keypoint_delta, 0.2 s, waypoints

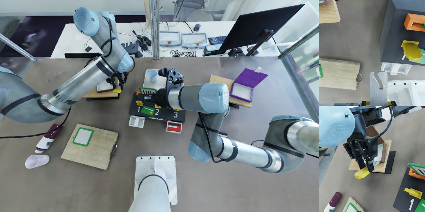R -74 436 205, -71 63 30, 70 65 29, 58. L -235 518 304, -1 75 -66, 100 0 -2, 38. Camera 802, -1 94 35, 100 1 0

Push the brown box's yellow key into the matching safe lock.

R500501500504504501498498498 L577495478461463466540448454
